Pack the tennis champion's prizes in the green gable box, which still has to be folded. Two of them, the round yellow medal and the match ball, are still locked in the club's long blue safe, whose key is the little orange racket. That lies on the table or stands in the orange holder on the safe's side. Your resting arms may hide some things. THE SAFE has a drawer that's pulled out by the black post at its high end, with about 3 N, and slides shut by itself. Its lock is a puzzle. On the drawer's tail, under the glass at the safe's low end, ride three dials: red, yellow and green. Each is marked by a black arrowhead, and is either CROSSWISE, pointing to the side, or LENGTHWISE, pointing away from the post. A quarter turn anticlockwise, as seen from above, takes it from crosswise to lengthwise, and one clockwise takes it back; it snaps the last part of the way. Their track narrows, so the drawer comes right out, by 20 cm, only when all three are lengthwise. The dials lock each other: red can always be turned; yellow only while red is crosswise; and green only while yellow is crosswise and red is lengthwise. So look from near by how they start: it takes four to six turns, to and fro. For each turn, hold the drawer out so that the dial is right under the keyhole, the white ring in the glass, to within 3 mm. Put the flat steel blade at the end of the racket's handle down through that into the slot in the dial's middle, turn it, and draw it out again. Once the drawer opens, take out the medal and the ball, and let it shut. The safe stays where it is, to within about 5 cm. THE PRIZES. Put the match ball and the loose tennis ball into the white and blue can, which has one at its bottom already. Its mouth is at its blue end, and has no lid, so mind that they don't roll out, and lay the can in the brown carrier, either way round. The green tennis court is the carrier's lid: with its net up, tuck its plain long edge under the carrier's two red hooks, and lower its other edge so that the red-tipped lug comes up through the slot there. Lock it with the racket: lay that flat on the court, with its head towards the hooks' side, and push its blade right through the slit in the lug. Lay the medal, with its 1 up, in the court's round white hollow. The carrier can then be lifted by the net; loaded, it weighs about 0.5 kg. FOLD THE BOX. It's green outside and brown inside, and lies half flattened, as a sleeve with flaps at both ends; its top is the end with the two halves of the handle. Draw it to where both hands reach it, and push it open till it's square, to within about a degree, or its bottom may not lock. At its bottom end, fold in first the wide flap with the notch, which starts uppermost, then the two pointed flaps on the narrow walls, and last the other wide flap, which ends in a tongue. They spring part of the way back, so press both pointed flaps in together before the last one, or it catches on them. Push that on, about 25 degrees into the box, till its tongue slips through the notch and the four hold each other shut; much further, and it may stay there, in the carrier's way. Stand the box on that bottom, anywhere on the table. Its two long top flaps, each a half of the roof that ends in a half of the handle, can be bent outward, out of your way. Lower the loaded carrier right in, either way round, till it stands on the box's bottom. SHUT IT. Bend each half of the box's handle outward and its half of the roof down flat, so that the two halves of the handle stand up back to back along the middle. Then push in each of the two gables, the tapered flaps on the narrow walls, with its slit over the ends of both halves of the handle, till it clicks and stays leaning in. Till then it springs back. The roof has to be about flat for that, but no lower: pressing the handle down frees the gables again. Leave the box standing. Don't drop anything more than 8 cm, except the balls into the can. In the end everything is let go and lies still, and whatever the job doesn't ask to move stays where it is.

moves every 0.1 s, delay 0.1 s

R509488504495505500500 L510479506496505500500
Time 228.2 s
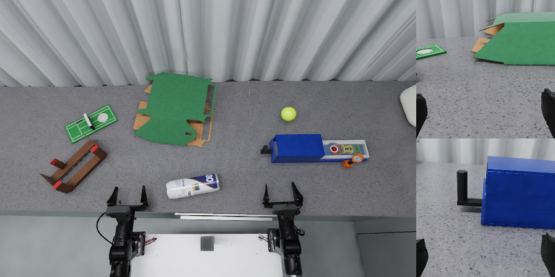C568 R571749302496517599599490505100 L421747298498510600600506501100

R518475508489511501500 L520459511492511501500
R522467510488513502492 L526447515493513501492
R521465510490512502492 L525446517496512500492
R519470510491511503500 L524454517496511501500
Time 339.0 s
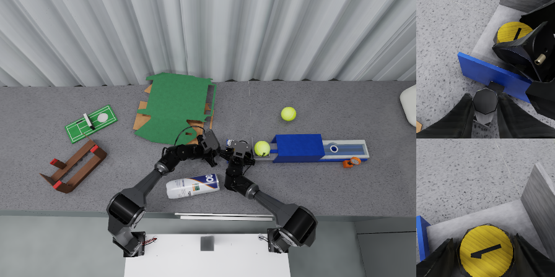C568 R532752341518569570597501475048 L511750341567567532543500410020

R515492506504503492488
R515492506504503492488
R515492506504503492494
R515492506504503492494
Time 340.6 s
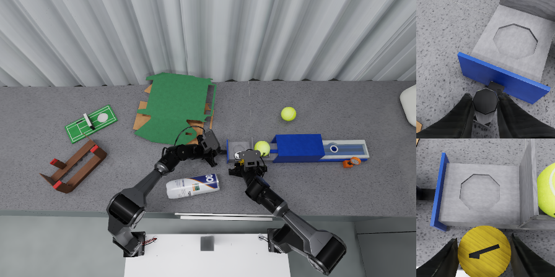C568 R535743322491580559599501515043 L511750341567567532543500410020

R496508473504476502500
R494510474505476502500
R494513476508477503500
R494514477511478504500
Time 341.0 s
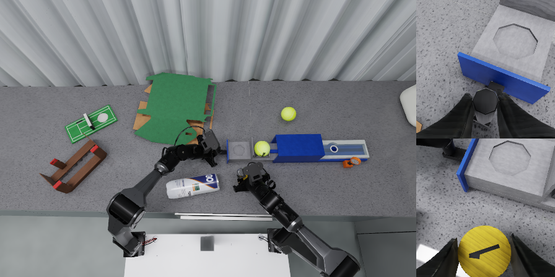C568 R535747310471578556591504541043 L511750341567567532543500410020

R497519482513482504500
R498522486515486504500
R498524496511492503500
R497523503507497502500
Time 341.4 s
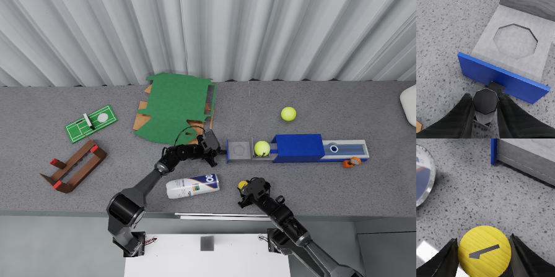C568 R535756301456570556580502560043 L511750341567567532543500410020

R496512508504500502500
R496503509
R496498508501500501520
R496498508501500500520
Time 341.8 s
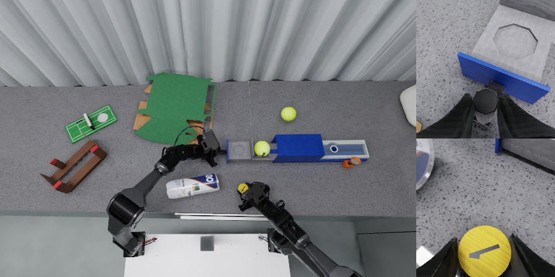C568 R535760300454567558579501561046 L511750341567567532543500410020

R496499507500500500512
R497499508
R497499508
R497498508
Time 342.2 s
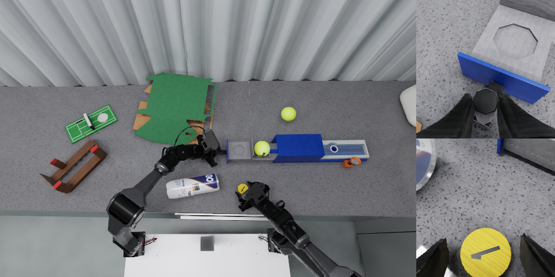C568 R535760300453567558578501562062 L511750341567567532543500410020

R497498508
R505483504501500496500
R512468501501499492500
R513464511502496486506
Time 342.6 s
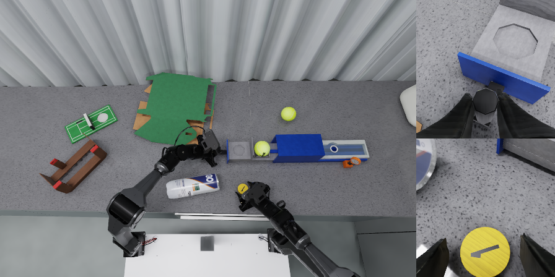C568 R536758299454568558578500562062 L511750341567567532543500410020

R510467523503493481506
R508473532502491478507
R507478535501491478505
R509481536499490478506
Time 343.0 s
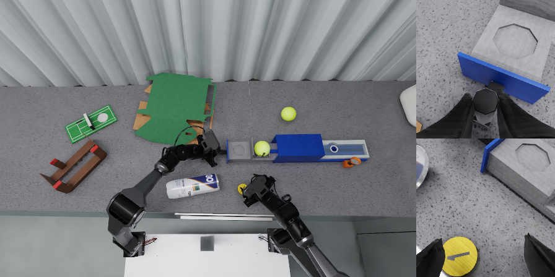C568 R540747305463573557571482568070 L511750341567567532543500410020

R511483537498489478500
R514484539498488478507
R515485538497487478505
R518488538495487479507
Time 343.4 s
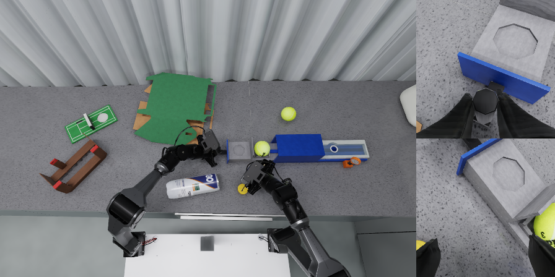C568 R544741316474581553555467577078 L511750341567567532543500410020

R520489537494486480505
R515494526496490486500
R512497519496492490500
R512498515495493491500
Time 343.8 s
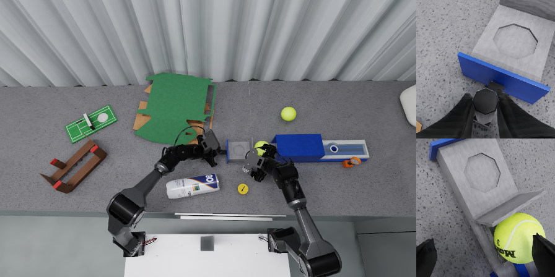C568 R549738326483587547536461585084 L511750341567567532543500410020

R514496516495493491500
R514496516495492490500
R514497515495492491506
R513498513495493492506
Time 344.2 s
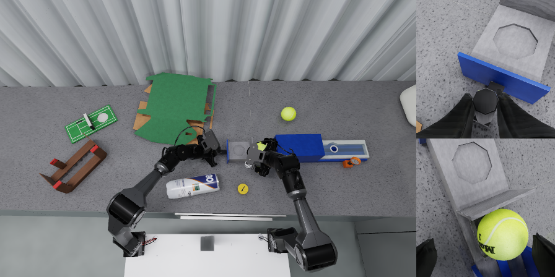C568 R552736330487589543525461589085 L511750341567567532543500410020

R512499511495494494500
R508500507496496496500
R507500506497497497500
R507500506497497497500
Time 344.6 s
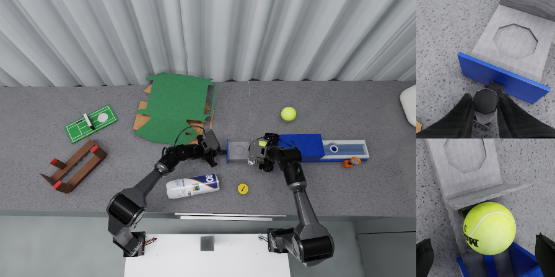C568 R555736333490591540517462591089 L511750341567567532543500410020

R508499507496497496500
R509499507496496496500
R508499506496497496500
R506500503497498497500
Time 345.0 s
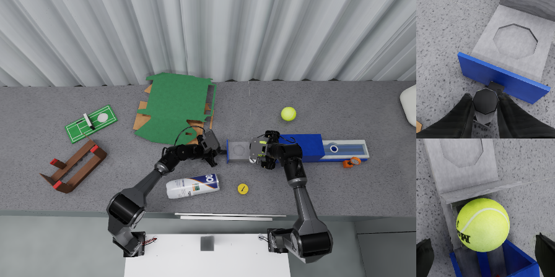C568 R557735335492592538512463592089 L511750341567567532543500410020

R504501502497499499500
R504501501
R503500501
R502500500
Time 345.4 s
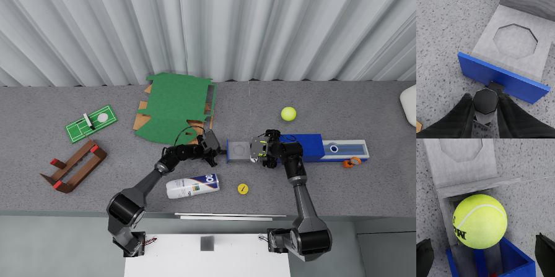C568 R558735336493592537510463593089 L511750341567567532543500410020

hold
hold
hold
hold
hold
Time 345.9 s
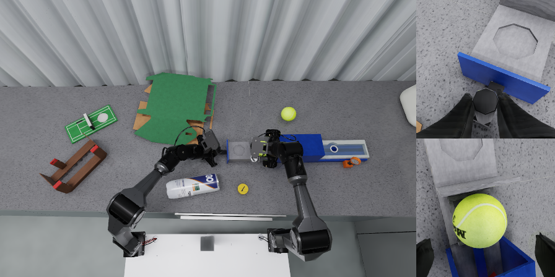C568 R558735336493593537510464593089 L511750341567567532543500410020

hold
hold
hold
hold
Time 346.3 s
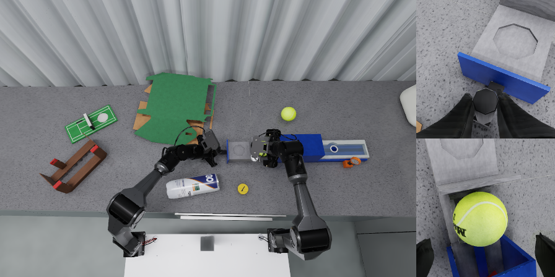C568 R558735336493593536510465593089 L511750341567567532543500410020

hold
R499511503498500500500 L500500500500500501506
R498521506496500499500
R497529508495500499500
R496533509495500499500
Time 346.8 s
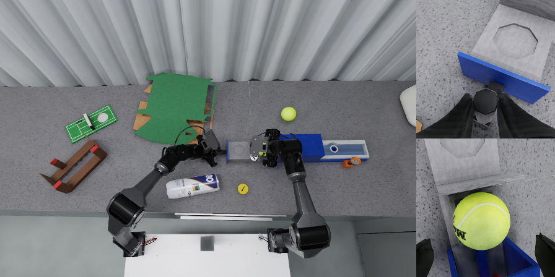C568 R558739337493594533510468594089 L510750341567567532543500410020

R496530508496499499500
R496525507
R497520505
R497517504
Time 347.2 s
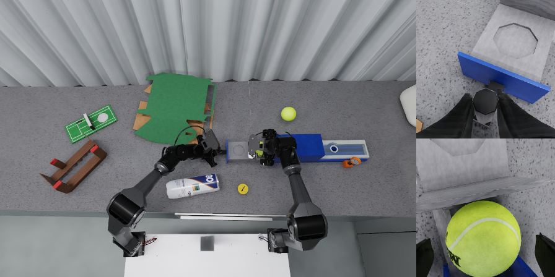C568 R558748340494596528510472596089 L510750341566568532543501410020

R497511502
R497506500
R497503499501499500495
R497502498501499500495
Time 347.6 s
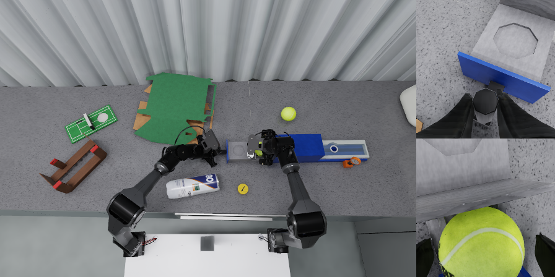C568 R558751341494596528510472596088 L510750341566568532543501410020

R497502498500500500492
R497502498500499500492
R497501498500499500492
R497501498500499500492
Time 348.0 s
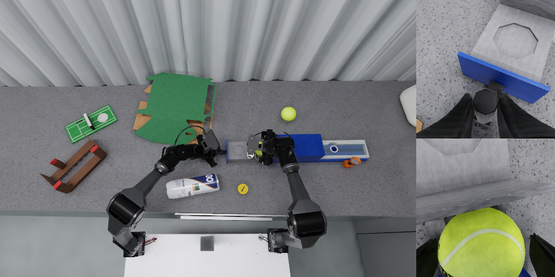C568 R558751341494596528510472596078 L510750341566568532543501410020

R497501497500499500492
R497501497500499500492
R497501498500499500492
R496501498501499500492
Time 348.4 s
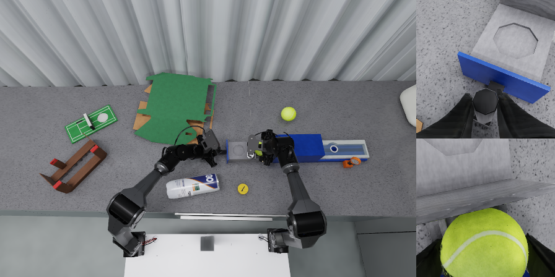C568 R558751341494596528510473596068 L510750341566568532543501410020

R496500498501499500495
R497500498501499500495
R497486498504500500506
R497470498507500501500
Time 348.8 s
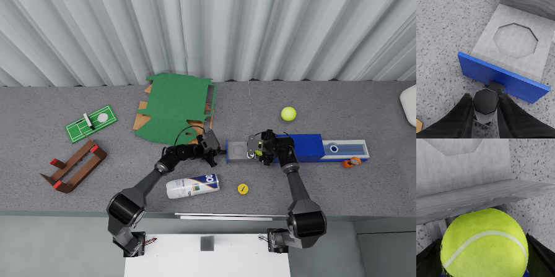C568 R558751341494596528510473596068 L510750341566568532543501410020

R497470498507500501500
R498462498508500501500
R497457497509500501500
R497464497508500501500
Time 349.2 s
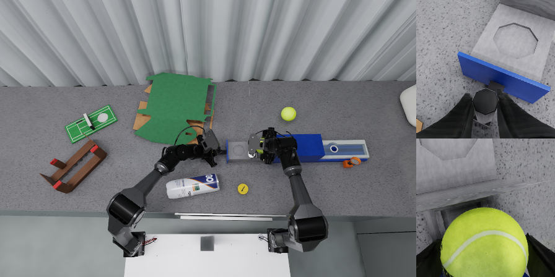C568 R558743341493594534510467594068 L510750341566568532543501410020

R498461497508500501500
R499458498509500501500
R499464498508500501500
R495473495506506507500 L500500500500500500531
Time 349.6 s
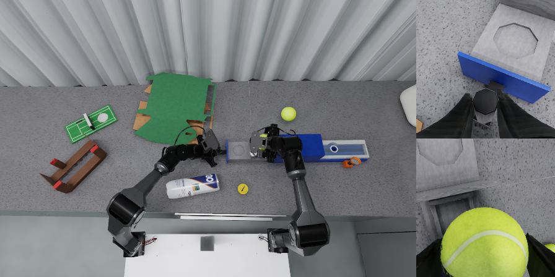C568 R557732341492591540510461591068 L510750341566568532543501410020

R491482493504511513500 L500500500500500500531
R489485493503513516500 L497484499500498499520
R489487494502512516500 L494467499500496497500
R490489495502511516500 L493453496500497497500
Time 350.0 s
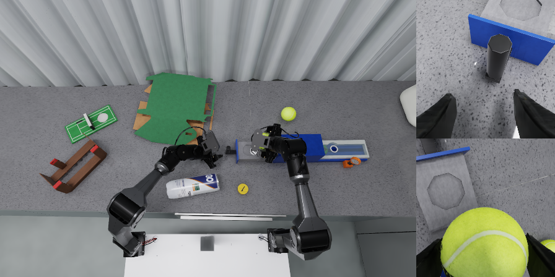C568 R555727340486589543523460589068 L509751339565570529539501408050

R493492497502508512500 L495456498501497496500
R492491497502508511500 L499467487501500500506
R491489497502509513500 L502479475500503504506
R490488497502511515500 L505482465499505506500
